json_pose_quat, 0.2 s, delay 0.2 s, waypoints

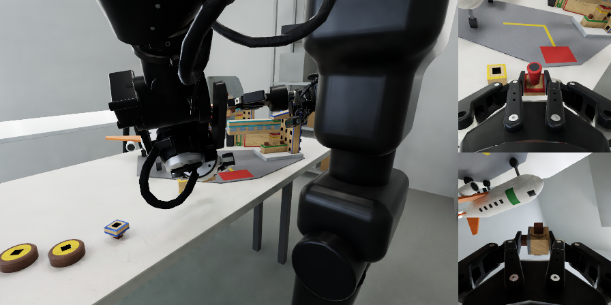R 350 6 211, 72 68 -11, -62 71 32, 43. L 277 183 70, 52 -68 -51, -70 -68 20, 31. Camera -131 587 296, 62 -73 -29, -77 -64 0
{"right": {"position": [0.350, 0.006, 0.211], "rotation": [0.570, -0.159, 0.729, 0.344], "gripper": 0.043}, "left": {"position": [0.277, 0.183, 0.070], "rotation": [0.269, 0.819, -0.292, 0.414], "gripper": 0.031}}

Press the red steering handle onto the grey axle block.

{"right": {"position": [0.350, 0.006, 0.210], "rotation": [0.570, -0.157, 0.731, 0.340], "gripper": 0.000}, "left": {"position": [0.310, 0.159, 0.090], "rotation": [0.316, 0.859, -0.158, 0.371], "gripper": 0.000}}
